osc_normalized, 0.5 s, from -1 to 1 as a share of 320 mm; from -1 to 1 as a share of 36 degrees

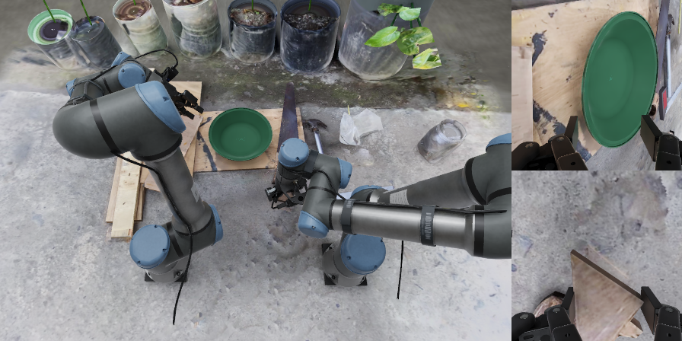R 211 -92 96, 0 -1 -100, -40 92 -1, 60. L 523 239 146, -12 -72 -68, -12 -67 73, 60. Camera -196 4 1071, 46 0 -89, 2 -100 1

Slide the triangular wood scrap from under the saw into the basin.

[0.143, 0.155, 0.074, -0.001, 0.000, -0.144, 0.16, 0.000, 0.000, 0.000, 0.000, 0.000, 0.000, -0.37]
